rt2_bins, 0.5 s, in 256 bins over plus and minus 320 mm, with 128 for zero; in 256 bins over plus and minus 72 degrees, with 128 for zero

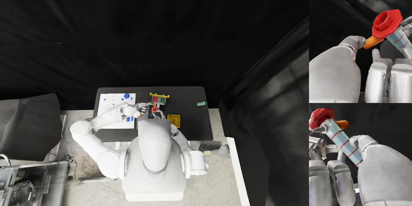R 389 -19 255, 69 19 69, 1 -97 25, 21, tips -39 -81 196, -38 -109 196, -19 -77 100, 0 -79 94, 19 -84 81. L 422 9 306, 0 -99 12, 23 -12 -97, 25, tips -42 82 195, -40 112 196, -17 76 101, 2 78 95, 22 81 85. Camera 48 -4 1268, 37 0 -93, -1 -100 -1

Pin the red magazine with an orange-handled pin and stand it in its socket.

0 128 128 128 128 128 128 255 128 128 128 128 128 128 128 128 128 128 128 128 128 128 128 129 131 128 128 128 128 181 128 128 128 128 128 128 128 128 128 128 128 128 128 128 128
